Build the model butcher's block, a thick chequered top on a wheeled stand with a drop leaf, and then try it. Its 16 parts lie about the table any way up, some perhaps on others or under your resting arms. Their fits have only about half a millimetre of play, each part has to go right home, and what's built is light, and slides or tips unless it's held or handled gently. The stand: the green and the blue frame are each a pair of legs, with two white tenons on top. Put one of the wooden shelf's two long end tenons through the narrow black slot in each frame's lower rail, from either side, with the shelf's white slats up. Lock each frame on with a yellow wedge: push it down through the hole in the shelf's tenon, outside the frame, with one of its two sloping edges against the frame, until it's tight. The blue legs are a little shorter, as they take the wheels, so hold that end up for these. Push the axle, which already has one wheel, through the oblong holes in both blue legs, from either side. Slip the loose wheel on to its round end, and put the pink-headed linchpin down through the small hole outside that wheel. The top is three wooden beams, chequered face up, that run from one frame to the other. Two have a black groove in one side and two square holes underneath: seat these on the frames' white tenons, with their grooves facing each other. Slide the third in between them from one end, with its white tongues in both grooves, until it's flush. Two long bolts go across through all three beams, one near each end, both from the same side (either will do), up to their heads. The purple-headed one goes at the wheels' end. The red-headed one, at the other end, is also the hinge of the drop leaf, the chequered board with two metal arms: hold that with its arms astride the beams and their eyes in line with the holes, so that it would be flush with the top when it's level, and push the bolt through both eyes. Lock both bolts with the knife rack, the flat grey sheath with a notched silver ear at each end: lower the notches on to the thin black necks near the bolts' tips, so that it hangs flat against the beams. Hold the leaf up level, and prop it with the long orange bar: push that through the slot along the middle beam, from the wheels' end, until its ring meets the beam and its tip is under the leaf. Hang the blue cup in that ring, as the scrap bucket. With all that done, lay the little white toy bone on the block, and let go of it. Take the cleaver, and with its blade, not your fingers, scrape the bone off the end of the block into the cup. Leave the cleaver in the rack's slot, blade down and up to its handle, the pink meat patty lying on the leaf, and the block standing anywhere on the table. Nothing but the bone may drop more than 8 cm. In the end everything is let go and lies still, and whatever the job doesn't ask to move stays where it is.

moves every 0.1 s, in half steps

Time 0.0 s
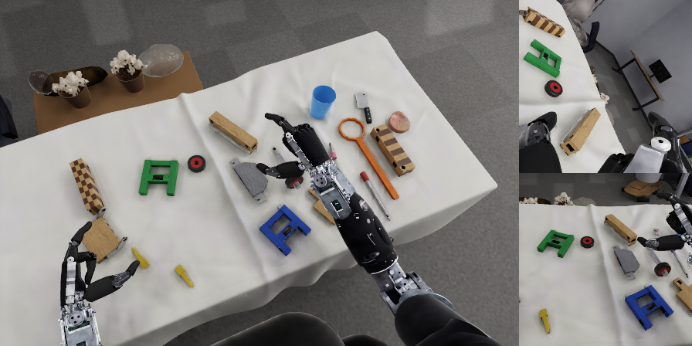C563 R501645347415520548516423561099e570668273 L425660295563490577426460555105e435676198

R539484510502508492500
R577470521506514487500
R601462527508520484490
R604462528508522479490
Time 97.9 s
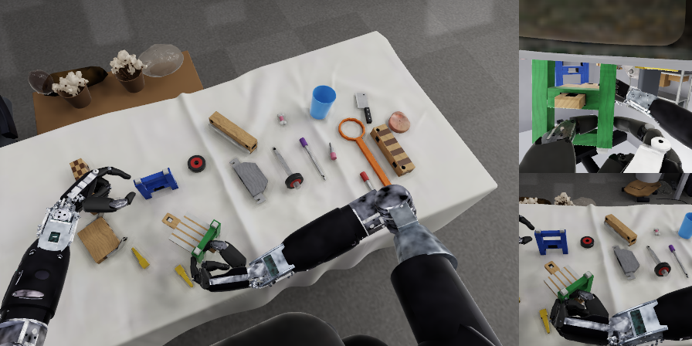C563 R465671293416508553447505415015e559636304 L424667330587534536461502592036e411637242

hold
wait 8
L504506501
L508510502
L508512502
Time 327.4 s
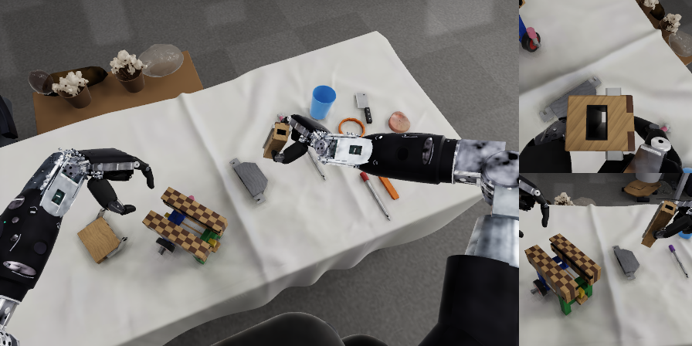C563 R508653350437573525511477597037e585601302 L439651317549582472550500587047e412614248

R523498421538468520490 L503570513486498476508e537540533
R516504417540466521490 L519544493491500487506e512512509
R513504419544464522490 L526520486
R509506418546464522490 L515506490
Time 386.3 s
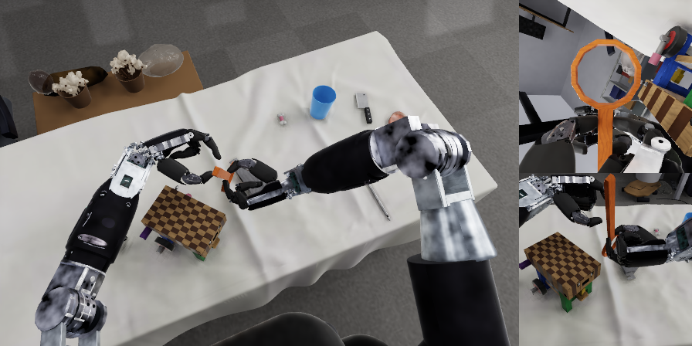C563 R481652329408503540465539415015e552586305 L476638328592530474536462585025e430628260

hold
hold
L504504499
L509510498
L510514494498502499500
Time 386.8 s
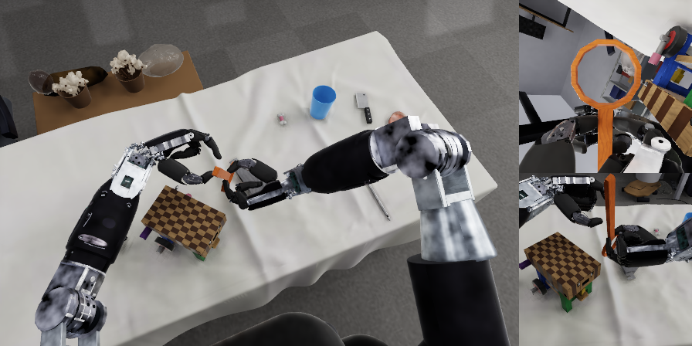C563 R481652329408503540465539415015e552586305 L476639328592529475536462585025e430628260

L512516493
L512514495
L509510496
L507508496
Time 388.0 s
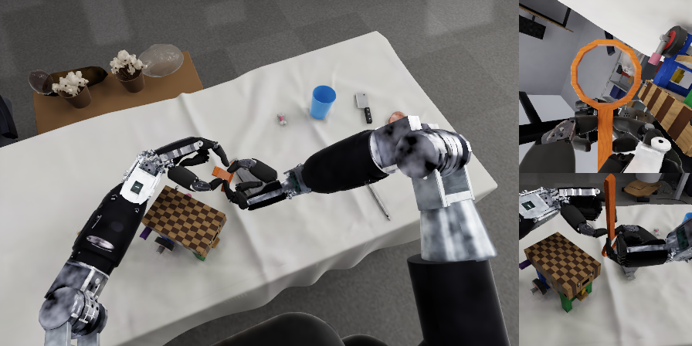C563 R481652329408503540465539415015e552586305 L480644327592529474536462585025e430629260

L507510498
L507510498
L507506496500502500496
L505504497
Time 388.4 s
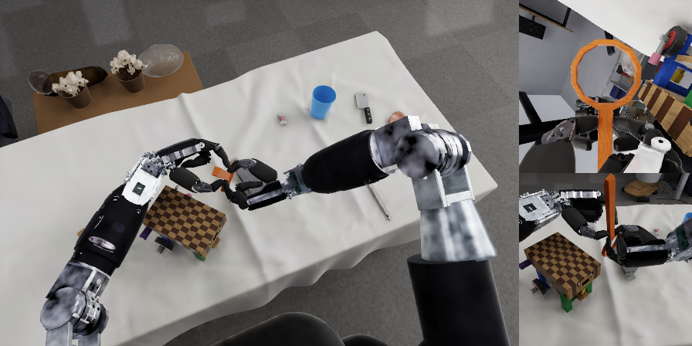C563 R481652329408503540465539415015e552586305 L480645327592529474536462585025e431630260

L505504497498502499492
L507504496498502499493
L505504497500502500480
L504504499500500500483
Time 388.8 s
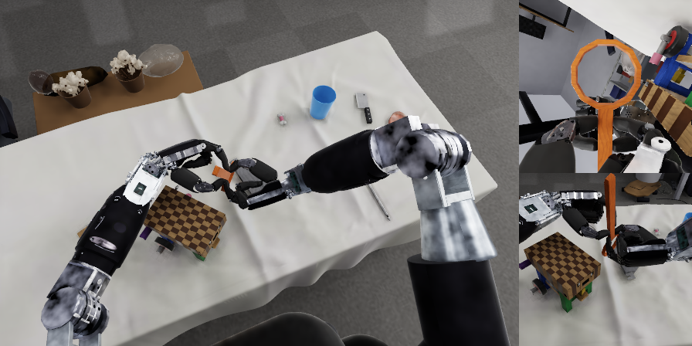C563 R481652329408503540464539415015e552586305 L481645326592529473537462585015e431630260

L502502499500500500490
L502502499498500501490
L502504499498500501491
hold
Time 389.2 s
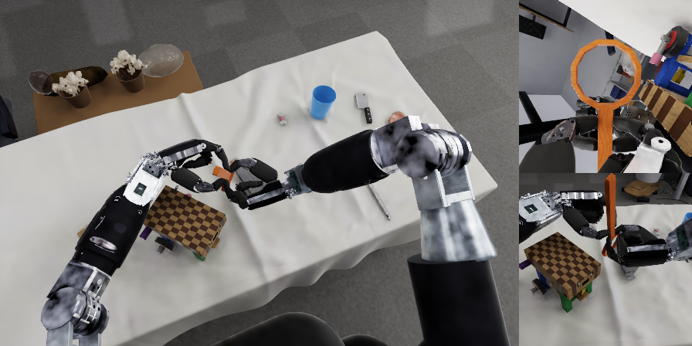C563 R481652329408503540464539415015e553586305 L481645326592529473537462585015e431630260

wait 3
R500500500500500500520
R500500500500500500520
R500500500500500500511
R499500502500500500505
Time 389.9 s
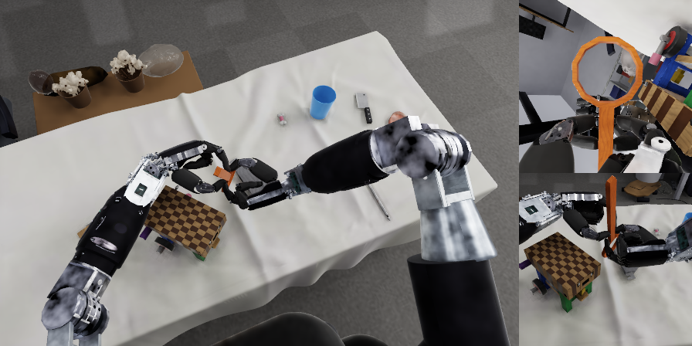C563 R481652329408503540465539415023e552586305 L481646326592529473537463585015e431630260

hold
hold
hold
R509500498
R516500494
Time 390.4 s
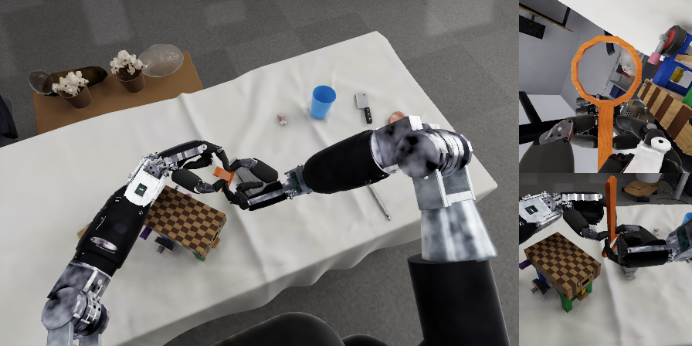C563 R482652329408503540465539415024e554586305 L481646326592529473537463585015e431630260

R535500486
R548498482e568506500
R553498479e581512499
R555500481
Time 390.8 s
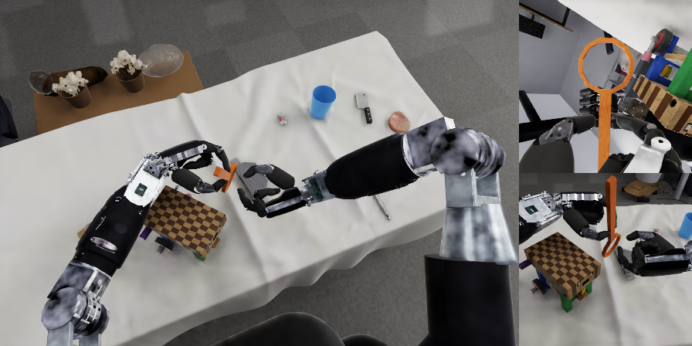C563 R491652325408503539465540415024e564586305 L481646326592529473537463585015e431630260

R530500489
R511502499
Re510506501
hold
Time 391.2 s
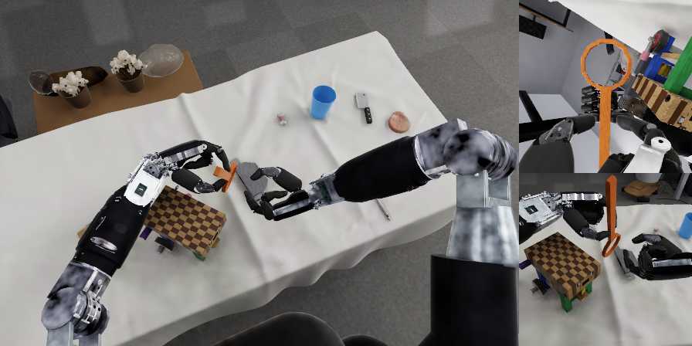C563 R493652324408503540465539415024e568586304 L481646326592529473537463585015e431630260

hold
hold
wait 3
R485510457488502507512 L470470502505498514491
R469520413476504514512 L438440506507496527491
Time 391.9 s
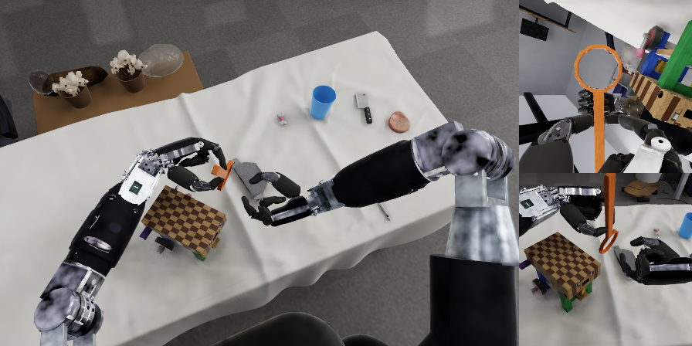C563 R493652321409502541462536415028e568588305 L479643326591532473538463585015e429628260

R461530388464502517518e490560520 L406446512510492540491
R462530386459504520515e488580522 L393468513511492546491
R464528410464506519516 L384486515511490551491
R464524433471502517512 L382496514512490555491
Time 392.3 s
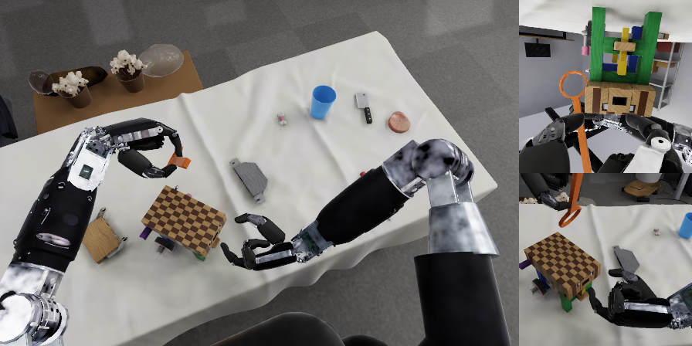C563 R484658298410500544456505410048e563601309 L455636329573566483546471584015e423616258

R466516472483500508507 L383504512512488557491
R466512503e495536503 L385506513514488557491
R479502509e510532501 L385512513513488559491
R497502503 L387516513511488559491
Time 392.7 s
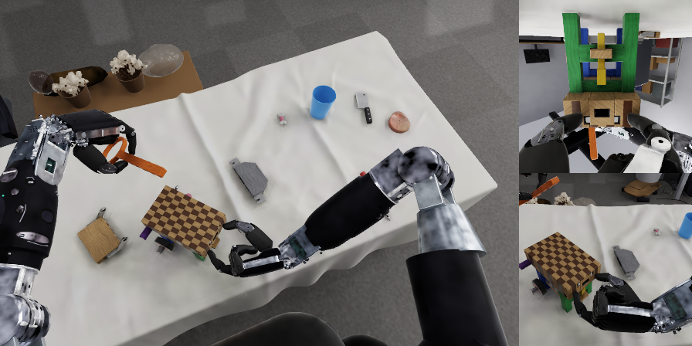C563 R478660297410500544456500410050e562608309 L431638332539592495549484586015e421610257

L389530512512490555491
L396544512513490553491
Re515516500 L417566507508490550491
Re517518498 L435584503507490545491
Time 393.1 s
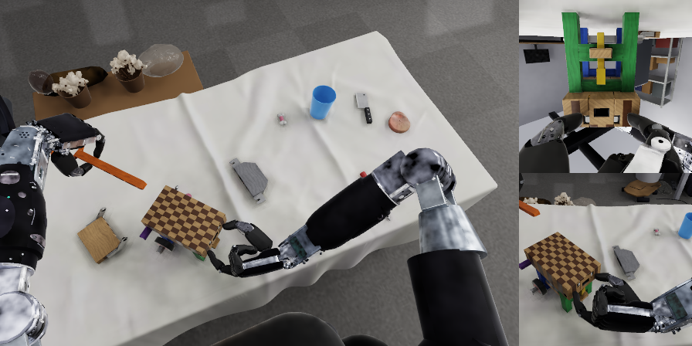C563 R478660297410500544456500410050e563610309 L411649334501600506547494588015e421610257

L461580498505494535491
L475568491504496526491
L499540487500498515491
L519522482
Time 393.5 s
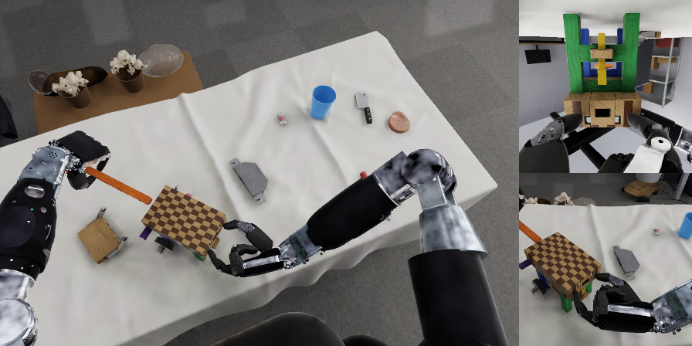C563 R478660297410500544456499410050e564610309 L409660333485599508545499589015e418613254

Re511514499 L511506489
Re511514499 L499500496
L496500499
hold
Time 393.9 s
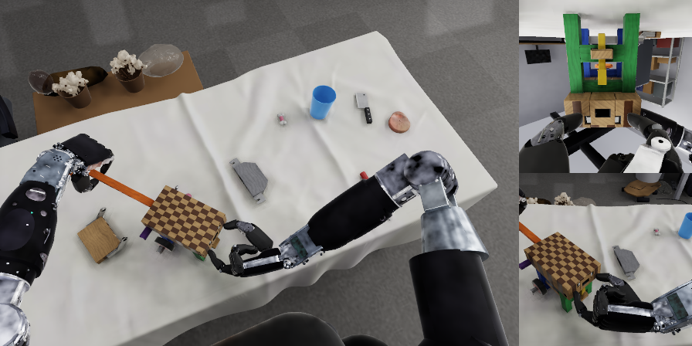C563 R478660297410500544456499410051e565612309 L410660332485599508545500589015e417612253

hold
hold
L501502498499498498491
hold
hold
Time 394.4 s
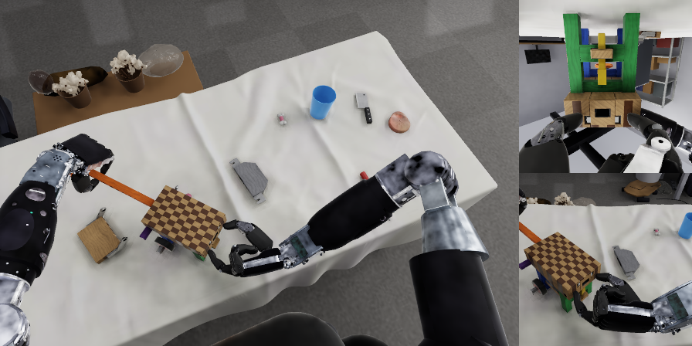C563 R478660297410500544456499410051e565612309 L410661332486599507545500589015e416612253

hold
hold
hold
L501500498
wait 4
L504502499
L507500498
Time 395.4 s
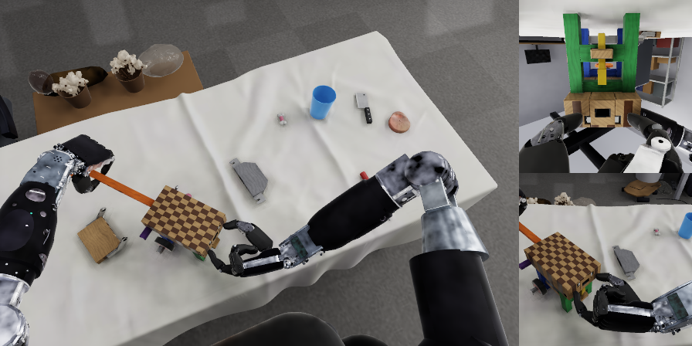C563 R478660297410500544456499410051e565612309 L411661332486599507544500590015e416612253

L507500496
L507500496
L507498496
L507496498
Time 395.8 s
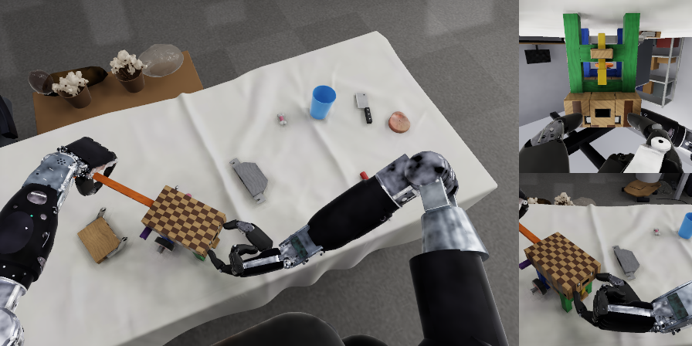C563 R478660297410500544456499410051e565612309 L412661331486599507544500590015e415612252

Re509512498 L507496498499502502491
Re509512498 L509498498
L507498498
hold
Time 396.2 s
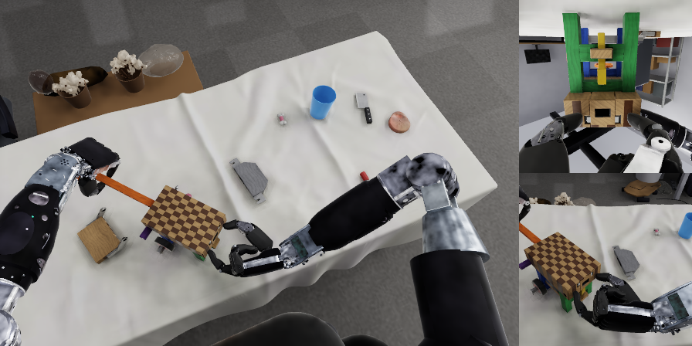C563 R478660297410500544456499410051e566613309 L414661330486599507545500589015e415611251

hold
hold
hold
hold
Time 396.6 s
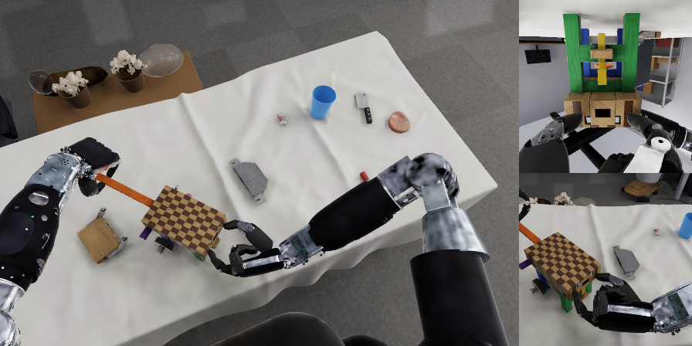C563 R478660297410500544456499410051e566613309 L414661330486599507545500589015e414611251

hold
hold
L507500496
L517500492
L519500491
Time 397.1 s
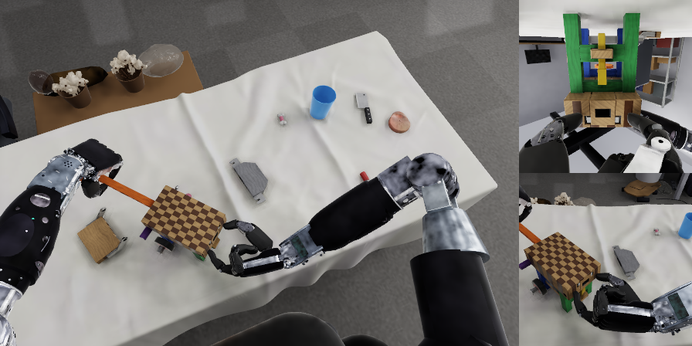C563 R478660297410500544456499410051e566613309 L416661329485599507545501589015e414610250

L519500491
L519500491
L521500491
L514500495
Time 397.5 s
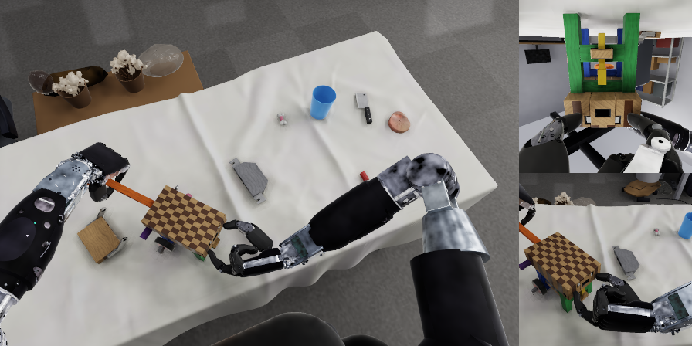C563 R478660297410500544456499410051e566613309 L419661327485599507545501589015e412609249

L504500499
hold
hold
L511500497
L519500491
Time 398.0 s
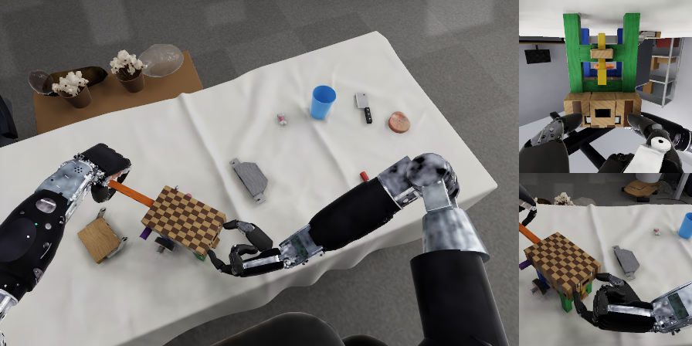C563 R478660297410500544456499410051e566613309 L421661327485599507545501589015e412609249

L524500488
L523500490
L525500490
L528500489
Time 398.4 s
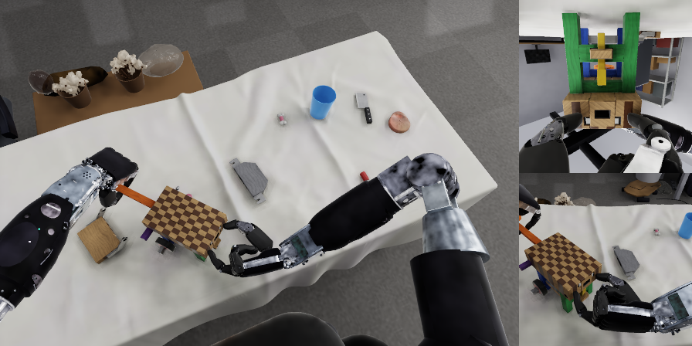C563 R478660297410500544456500410051e566613309 L425661324485599507544501590015e411608247

L528500489
L528500489
L526500488
L526500488
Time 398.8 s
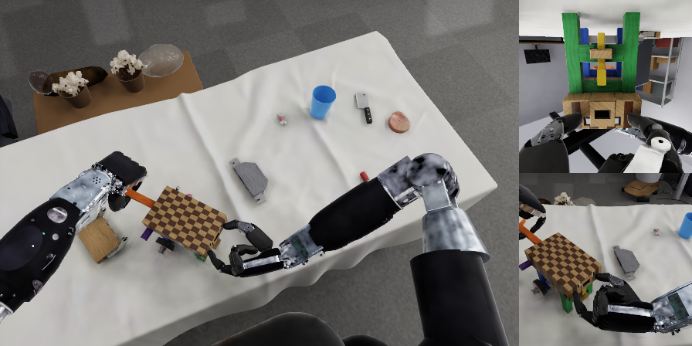C563 R478660297410500544456500410051e566613309 L430661322485599507545501590015e410607246

L526502488
L526502488
Re507510498 L528502487
Re507510498 L528502487
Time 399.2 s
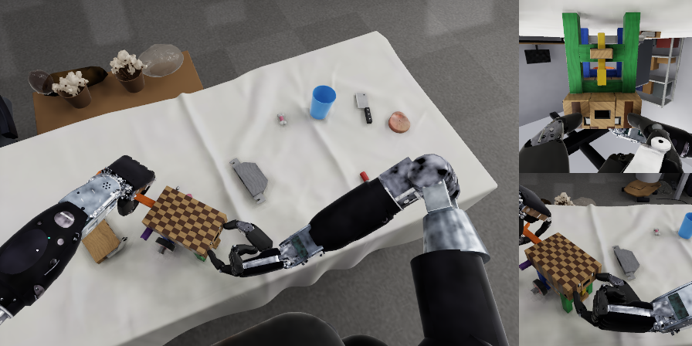C563 R478660297410500544456500410051e567614309 L434661320485599507544500590015e410606246

L526502488
L526502486
L519502491
L509502496
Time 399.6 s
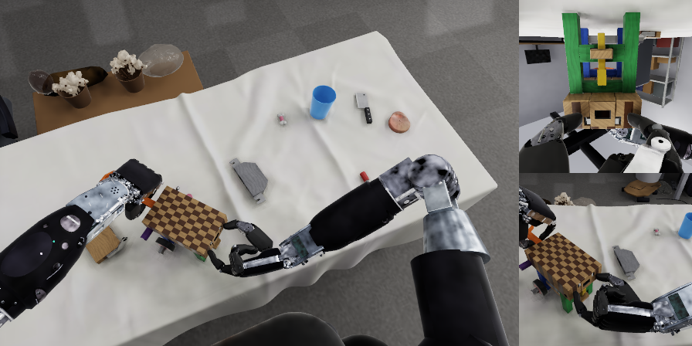C563 R478660297410500544456499410051e567614309 L438661318485599507545500590015e410606246

L504502499
L504502499
L504502499
L504502499
L504502499
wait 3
L500502500500500500516
L500502500500500500516
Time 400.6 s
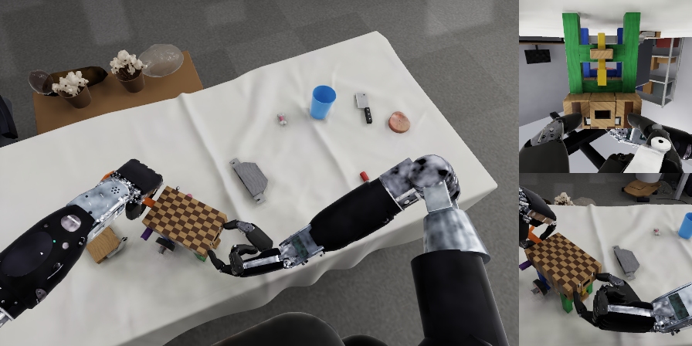C563 R478660297410500544456500410051e567614309 L438661318485599507545500589016e410606246

L502502501500502500511
L498498499
L496498501
L496498501
L498490501
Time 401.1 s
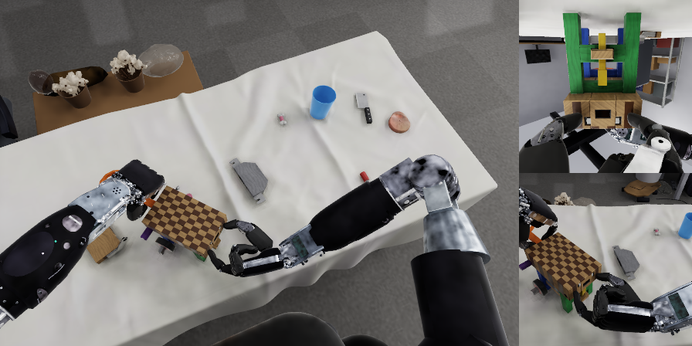C563 R478660297410500544456500410051e567614309 L439661318486599507546501589018e410606246

L498480499
L500474500
L502472499
L502482499
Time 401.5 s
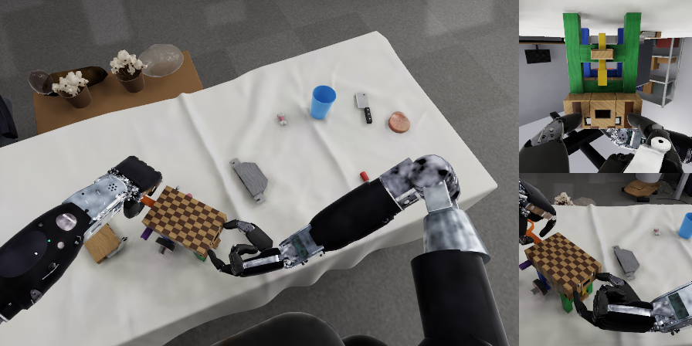C563 R478660297410500544456500410051e567614309 L438657318485599507545501589018e410604245

L502492501
hold
hold
L472482513500500500524
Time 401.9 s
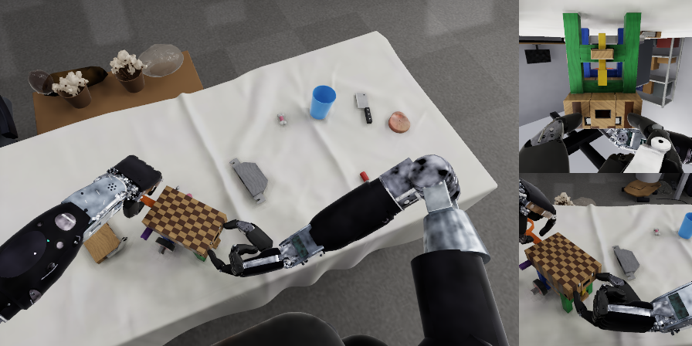C563 R478660297410500544456500410051e567614309 L439657318485599507545500589018e410604245

L443466528500498500524
L431460535501496502540
L433462534501498502533
L452484525500498500527
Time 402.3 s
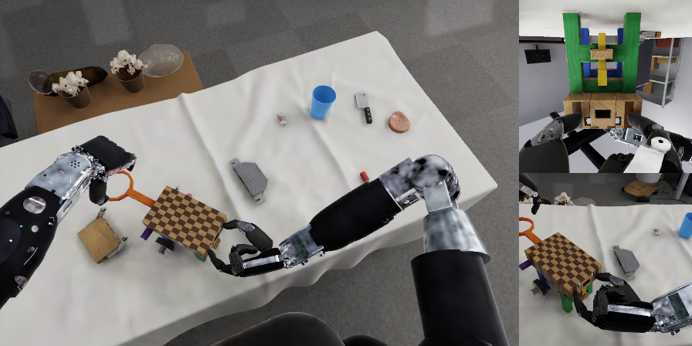C563 R478660297410500544456500410051e567614309 L424649324484599507545501589069e411603246

L469502517500498500517
L485520509500500500509
L493528502
L498520499
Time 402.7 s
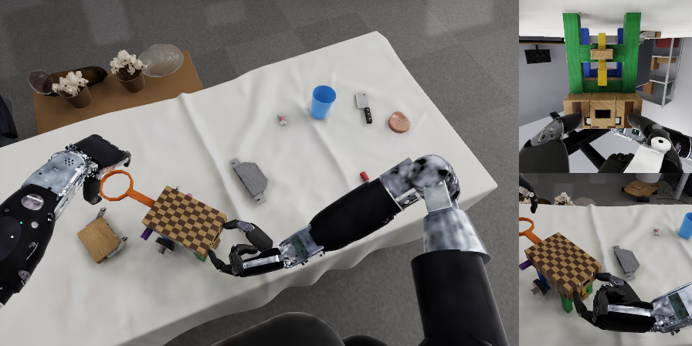C563 R478660297410500544456500410051e567614309 L421652326485599507545501589078e411604247

L500506500
hold
hold
L499508502
L499512502
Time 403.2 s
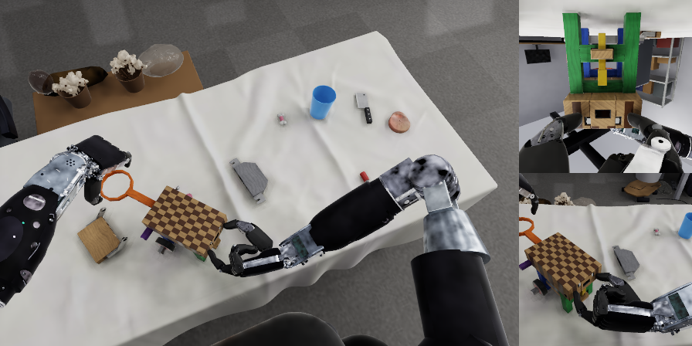C563 R478660297410500544456500410051e567614309 L421653326484599507545501589079e411605247

L498514501
L498512501
L498512499
L498512499
